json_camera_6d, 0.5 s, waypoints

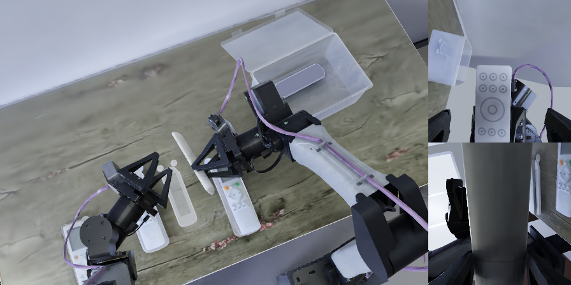R -23 53 864, -89 44 13, 31 36 88, 42. L -109 49 880, 57 -79 24, -23 -43 -87, 75. Camera 1047, 0 -32 -95
{"right": {"position": [-0.023, 0.053, 0.864], "rotation": [-0.346, -0.822, 0.453, 0.306, 0.358, 0.882], "gripper": 0.042}, "left": {"position": [-0.109, 0.049, 0.880], "rotation": [-0.791, -0.436, 0.429, -0.235, -0.431, -0.871], "gripper": 0.075}}

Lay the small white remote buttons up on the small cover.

{"right": {"position": [-0.031, 0.047, 0.848], "rotation": [-0.378, -0.815, 0.439, 0.231, 0.376, 0.897], "gripper": 0.039}, "left": {"position": [-0.101, 0.046, 0.862], "rotation": [-0.788, -0.483, 0.383, -0.211, -0.372, -0.904], "gripper": 0.075}}
